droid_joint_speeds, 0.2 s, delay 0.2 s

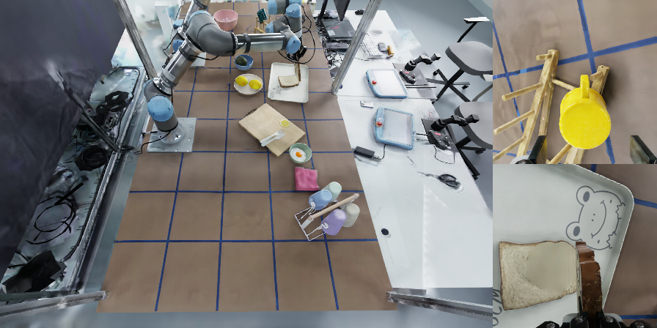R joints 114 -42 52 -117 -94 -76, 750 93 157, 27 5 -96, 95 16 28, 9. L joints -85 -125 -79 -63 120 18, 709 435 148, 0 51 -86, -21 -84 -50, 78. Camera 423 -1126 1010, 1 49 -87, 100 0 1

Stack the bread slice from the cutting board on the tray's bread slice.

[0.00, 0.01, 0.02, -0.03, 0.00, 0.00, 0.91, 0.00, 0.00, 0.00, 0.00, 0.00, 0.00, 0.11]
